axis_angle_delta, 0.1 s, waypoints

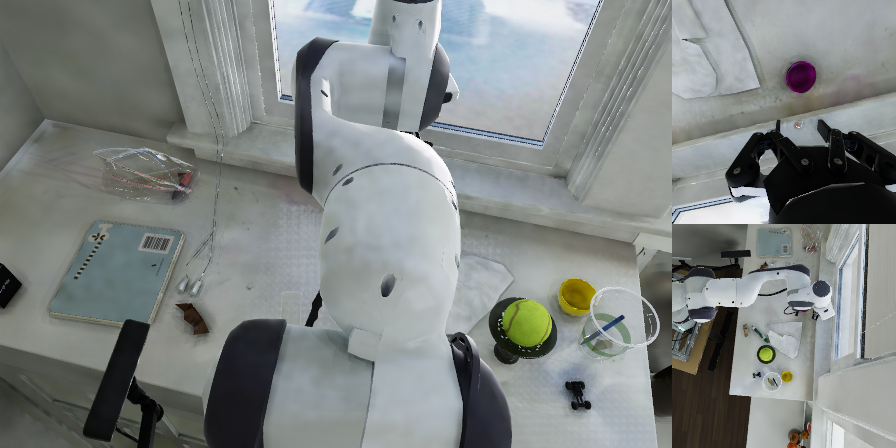R 716 200 86, 7 4 -100, 1 100 4, 67. Camera 124 8 761, 54 25 -80, 44 -90 1

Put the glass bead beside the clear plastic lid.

position: 0.6 0.1 -0.5; rotation: -0.89 -0.03 -0.45 1.7; gripper: 6.7
